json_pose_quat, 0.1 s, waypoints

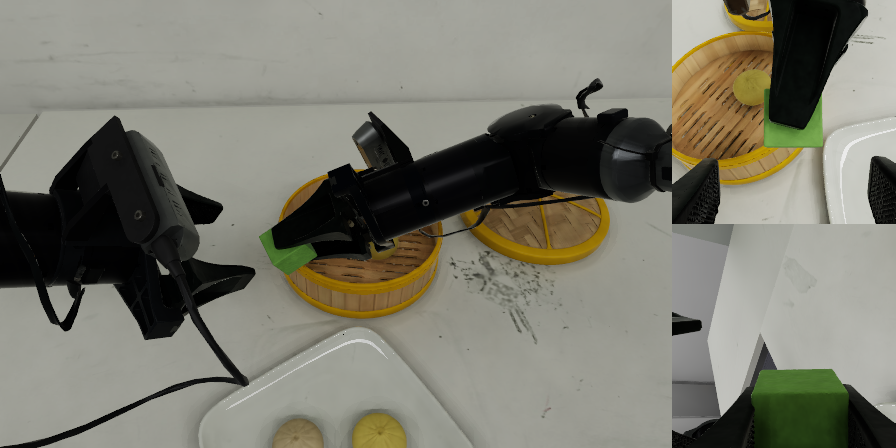R 312 83 195, -11 93 -36, 33 -31 -89, 30. L 275 138 234, 46 -67 -58, -88 -45 -18, 62. Camera 14 47 526, 69 -1 -72, -2 -100 -1
{"right": {"position": [0.312, 0.083, 0.195], "rotation": [0.563, -0.807, -0.171, -0.052], "gripper": 0.030}, "left": {"position": [0.275, 0.138, 0.234], "rotation": [0.168, 0.736, -0.498, 0.427], "gripper": 0.062}}

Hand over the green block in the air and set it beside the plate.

{"right": {"position": [0.311, 0.083, 0.195], "rotation": [0.564, -0.806, -0.171, -0.051], "gripper": 0.024}, "left": {"position": [0.285, 0.121, 0.219], "rotation": [0.169, 0.735, -0.498, 0.428], "gripper": 0.061}}
